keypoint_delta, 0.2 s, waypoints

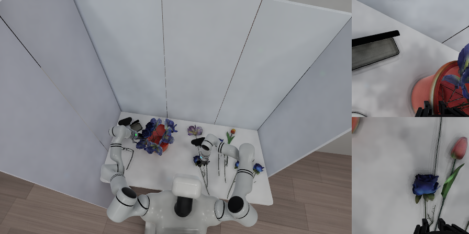R 199 1260 395, 2 100 -6, 97 0 25, 24. L -206 1204 577, 33 89 33, 92 -38 11, 21. Camera 1361, 1 85 53, 100 -1 0

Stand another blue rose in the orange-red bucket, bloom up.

R498520508505500501496500498 L500500500481508498520492502
